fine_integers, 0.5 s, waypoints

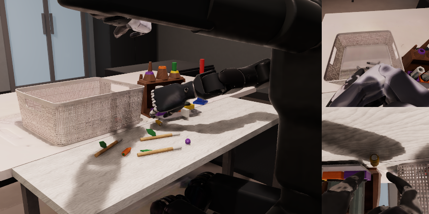R 477 49 32, 70 -26 -67, 35 94 0, 32, tips 7 92 171, 8 146 180, -12 101 122, -23 102 122, -37 101 124. L 469 190 305, 80 -6 -59, -8 -100 0, 38, tips 29 104 164, 31 166 168, 30 111 106, 50 114 101, 65 118 97. Camera -250 746 357, 69 -67 -28, -70 -72 0
47706,4885,3161,4050,22745,-1835,3194,677,9155,17106,795,14558,17954,-1225,10136,12205,-2310,10191,12153,-3698,10141,12359,46890,18998,30462,27704,-1098,13982,3817,2917,10432,16359,3076,16553,16822,3011,11124,10635,4955,11391,10104,6528,11764,9679

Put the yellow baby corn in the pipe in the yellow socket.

47759,4962,918,4108,22746,-1812,2892,680,9130,17113,794,14573,17955,-1225,10136,12205,-2310,10191,12153,-3697,10141,12359,46893,18997,30459,27705,-1106,13992,3819,2915,10495,16349,3077,16488,16816,3011,11124,10634,4955,11391,10104,6528,11764,9679
